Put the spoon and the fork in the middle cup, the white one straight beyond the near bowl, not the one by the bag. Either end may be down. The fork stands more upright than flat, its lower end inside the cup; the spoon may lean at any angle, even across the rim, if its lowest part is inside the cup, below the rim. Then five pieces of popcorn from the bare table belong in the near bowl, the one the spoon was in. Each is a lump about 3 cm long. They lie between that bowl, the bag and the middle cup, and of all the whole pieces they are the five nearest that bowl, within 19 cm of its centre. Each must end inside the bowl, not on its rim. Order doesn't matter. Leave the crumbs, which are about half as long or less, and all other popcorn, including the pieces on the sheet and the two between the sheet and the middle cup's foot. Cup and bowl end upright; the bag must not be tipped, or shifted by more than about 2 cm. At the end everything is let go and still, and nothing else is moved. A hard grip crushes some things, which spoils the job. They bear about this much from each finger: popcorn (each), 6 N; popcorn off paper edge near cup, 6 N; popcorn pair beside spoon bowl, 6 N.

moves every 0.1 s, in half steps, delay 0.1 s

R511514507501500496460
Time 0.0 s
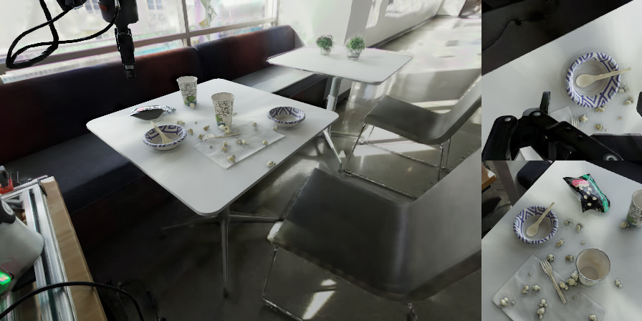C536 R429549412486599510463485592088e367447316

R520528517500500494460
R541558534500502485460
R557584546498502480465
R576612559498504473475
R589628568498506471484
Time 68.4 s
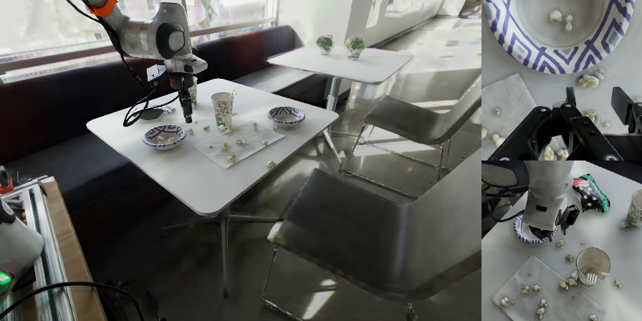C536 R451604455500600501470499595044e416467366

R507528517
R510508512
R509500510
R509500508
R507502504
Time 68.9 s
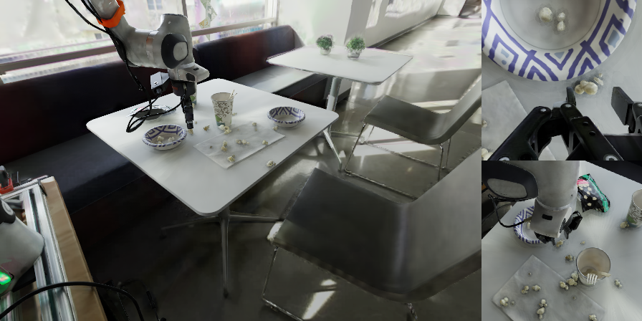C536 R452609457500600501471499596044e418472370

R505504503
R502504501
R500504500
hold
hold
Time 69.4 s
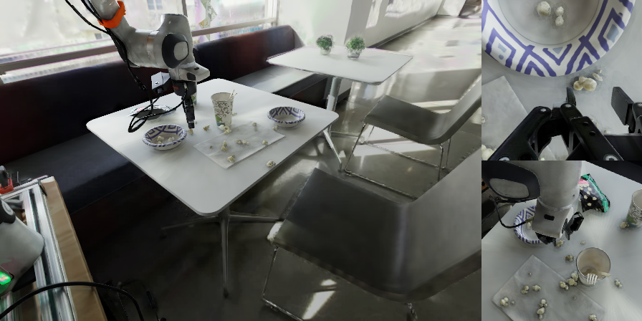C536 R453609458501600501471500596044e418472371

hold
hold
hold
hold
hold
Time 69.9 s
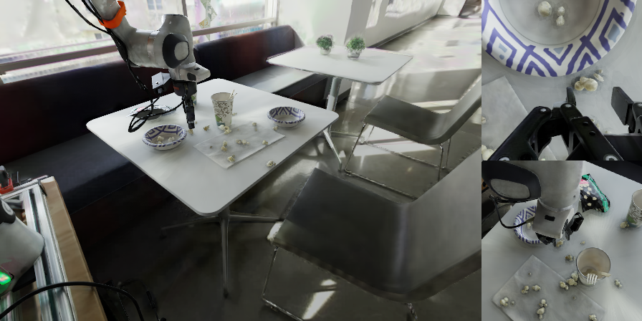C536 R453609458501600500471500596044e418472371

R498502499
R498506499501502502500
R498508499
R498508499
R498508501
R500506500
R501506502
R501504502
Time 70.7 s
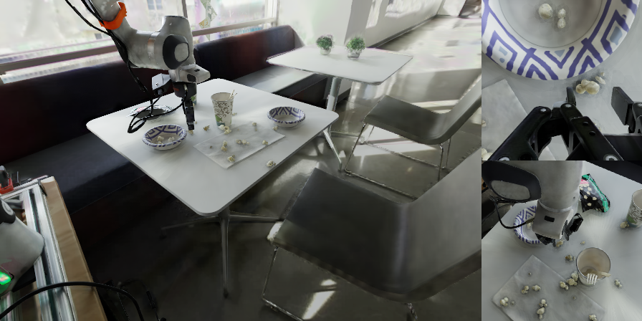C536 R452610457500600499471501596044e418473371

R501504502
R501504502
R501512502
R501518502
R499518504
R500520506
R498520507
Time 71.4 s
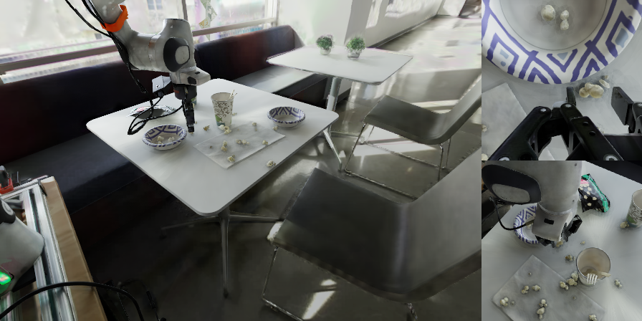C536 R452612456499600499472501596044e419474372

R500516506
R498514507
R498512507
R498508507
R498506507
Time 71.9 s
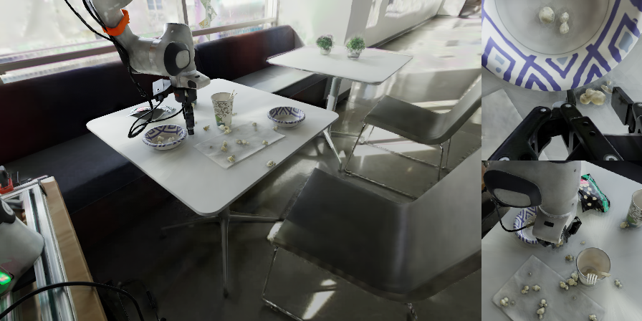C536 R451615456499600499472501596044e419475373

R500504506
R502504506
R502502506
R501502504
hold
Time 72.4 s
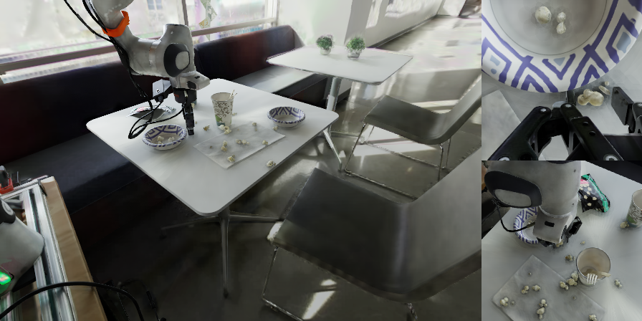C536 R451615457499600500472500596044e419475373

hold
hold
hold
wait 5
R499500498500500500489
R499500498500500500489
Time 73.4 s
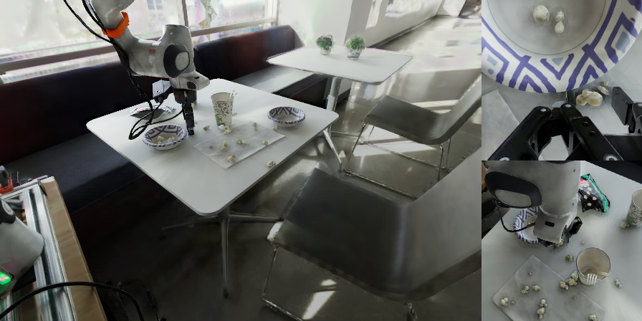C536 R451616457500600500472500596042e419475373

R499498498500500500492
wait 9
R499480498
R499460498
R499420498
R499388496
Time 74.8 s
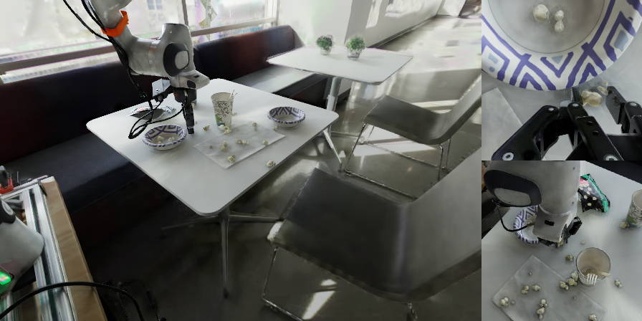C536 R452614458501600501472499596032e418474372

R485370484
R471366471
R459400460497498505500
R454436451495496506500
R456470450496496507500
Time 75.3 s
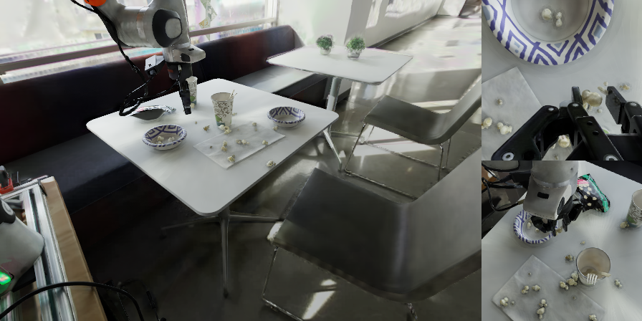C536 R451594456503600501473500596032e412464365

R460490456498496507500
R451498448498496509500
R443498440500496508500
R441494440502496506500
R446490445504496505500
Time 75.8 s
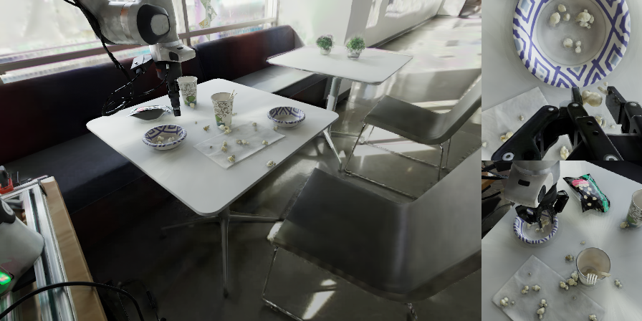C536 R444593447502600498473502596032e406459359

R456488457503496503500
R468488468503496503500
R468506468503496503500
R463526465504498505500
R467548472504498505500
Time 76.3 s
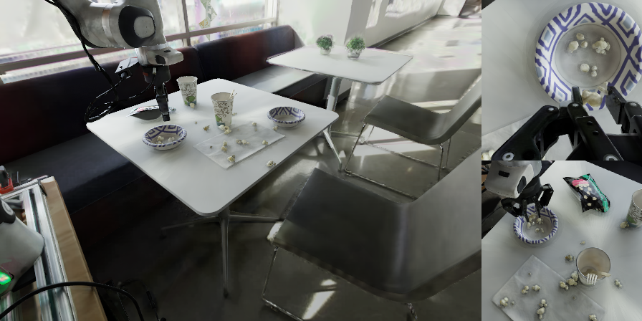C536 R437593439502600498473502596032e402455355

R473562481504498505500
R484568494
R493572506
R501568512
R505564515
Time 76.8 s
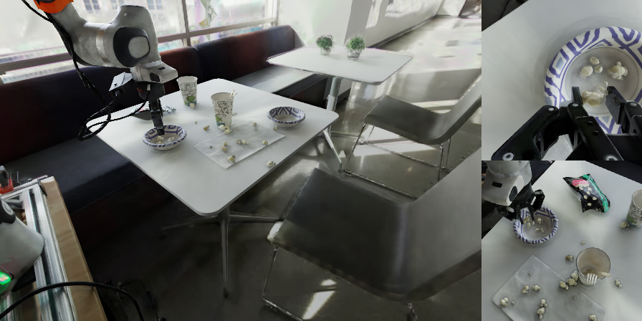C536 R433603434501600499472501596032e403456356

R503546516
R504528520
R504514522
R505506524
R505504524
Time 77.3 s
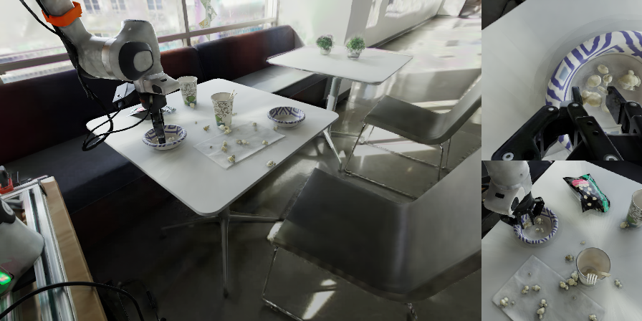C536 R432610433500600499472500596032e407459360

R506504521
R505506517
R503506512
R502506506
hold
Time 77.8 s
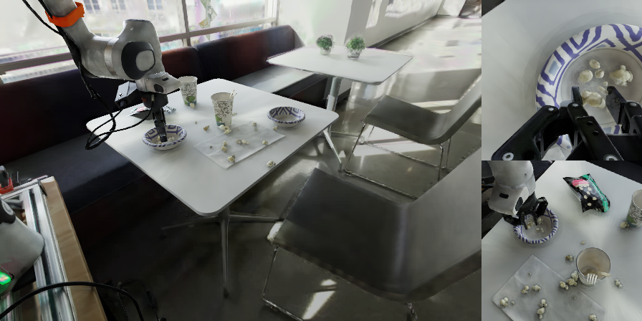C536 R433610436500600500472500596032e407460361

hold
R499498496
R499496496
R499496496
R499496496
R499496496
R499496496
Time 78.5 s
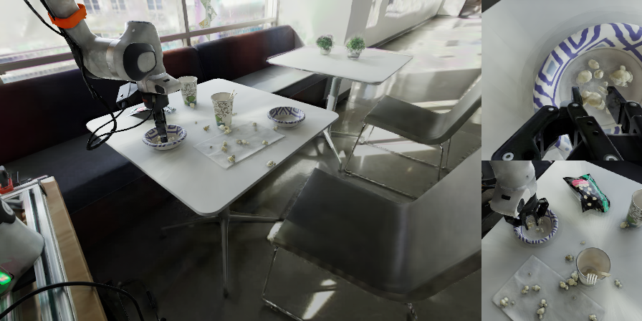C536 R433611436499600500472500596032e408461361

R499496498
R499494498
R501494498
R501494498
R499496498
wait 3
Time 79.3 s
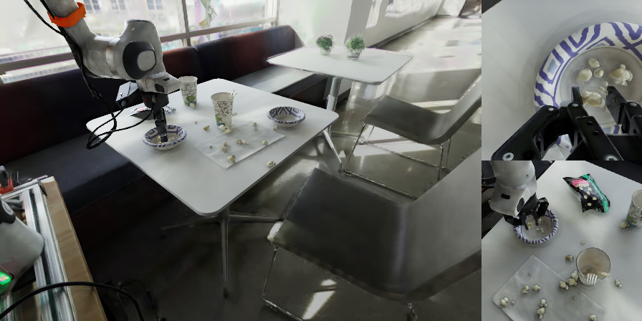C536 R433610436500600500472500596032e408460361

hold
R497500497500500500508
R498500499500500500508
R499500498500500500505
R499500498
hold
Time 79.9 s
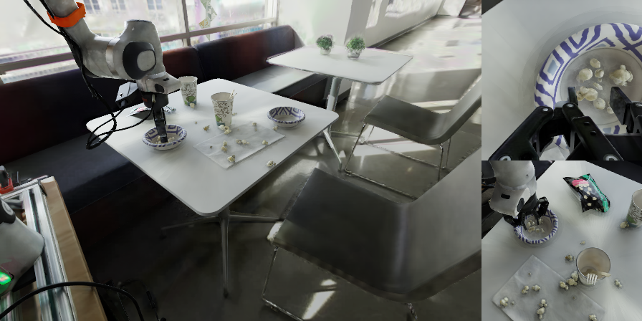C536 R433610436500600500472500596040e408460361

hold
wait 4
R506486505501488498500
R511472509503478495500
R536464529506452492500
R557462546510432491500
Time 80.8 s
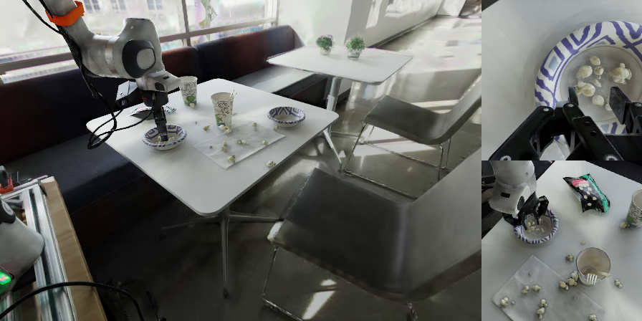C536 R434608436501600500467500594040e407460360

R578472560512420490500
R592482571514416490500
R596492578514414492500
R592502585515414494500
R589510590515416495500
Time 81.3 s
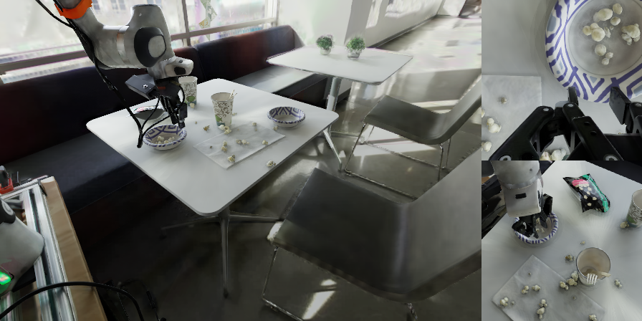C536 R447601444508599508428500569040e410460358

R588514593517418495500
R582528593517420495500
R577542592519422494500
R557556579516438497500
R538564566515456500500
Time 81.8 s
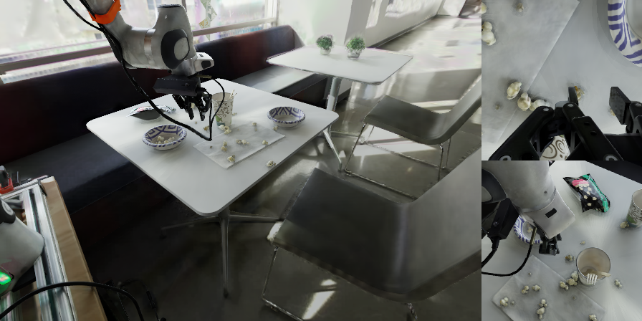C536 R462601455507598517404502528040e421466360

R522552552511474503500
R510534541509484503500
R508518533507490504500
R510508528507492502500
R511506524507494502500
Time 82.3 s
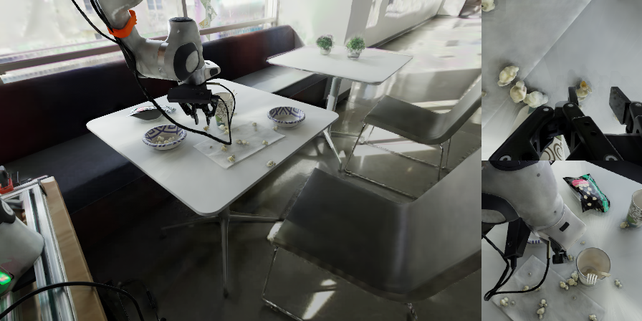C536 R464608460504598521401501515040e428473362

R510508520507494502500
R509510516505496503500
R505510511
R502508508
R500502506
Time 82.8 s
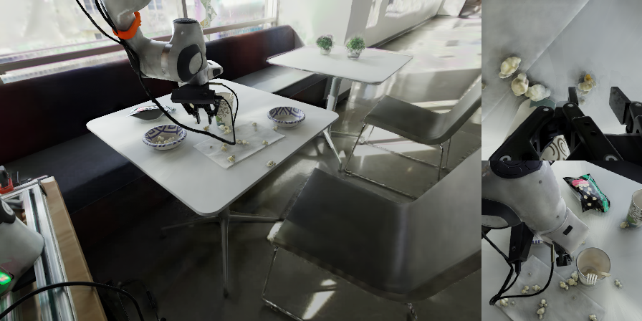C536 R465609462503597523401500513040e430475362

hold
R498496501
R499496498
R499498496
R498498494
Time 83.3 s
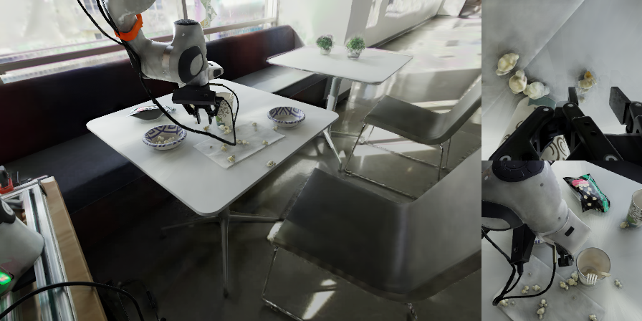C536 R465609463502597524401499512040e431476362

R498498494
R498498494
R498498494
R498498494
R498498494
R498498494
R498498494
R501498496
R501496496
R501498498
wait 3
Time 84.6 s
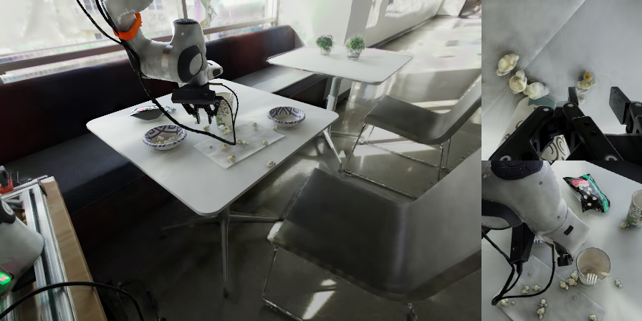C536 R465609463503597524401500512040e430476362

hold
hold
hold
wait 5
R502502501502502499492
R503506503502502499492
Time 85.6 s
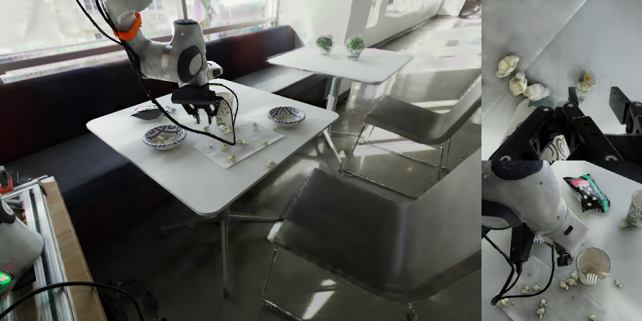C536 R465609462503597523401500512039e430475362

R503506503502502499494
R501508504
R499508504
R499508504
R500508506
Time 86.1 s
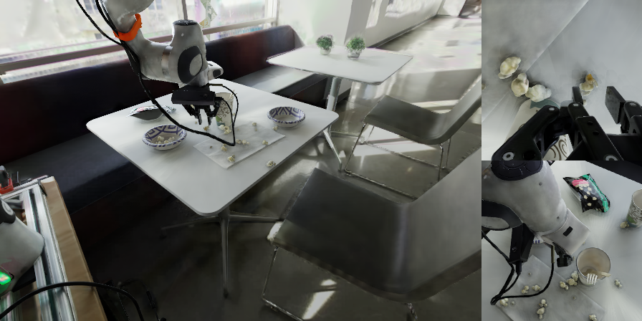C536 R466609462503597523401500513032e430476363

R500508506
R499508504
R499510504
R500516506
R502520506
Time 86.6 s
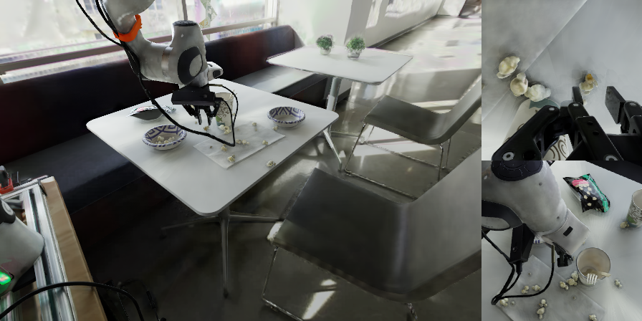C536 R465610463503597524401500513032e430476363

R502520508
R505520509
R505518511
R506516513
R506514513
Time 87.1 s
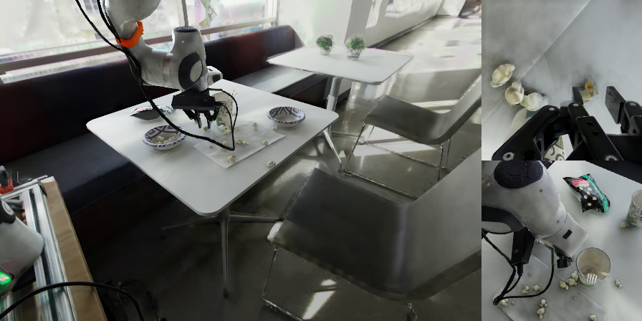C536 R465613462503597524401500513032e431478364

R506510513
R507506510
R507502510
R507500508
R507500508
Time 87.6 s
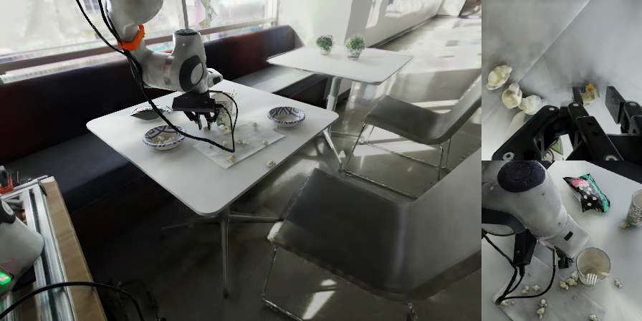C536 R465615463503597524401500513032e431479365

R507500508
R506500507
R503502503
hold
hold
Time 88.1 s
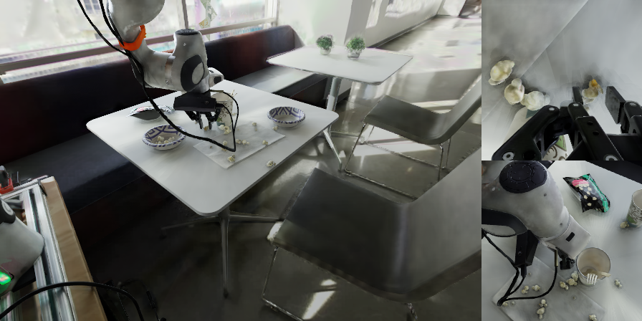C536 R466615464503597524401500513032e432480366

hold
hold
hold
R499498498498500501489
R499498498498500501489
R499498498498500501492
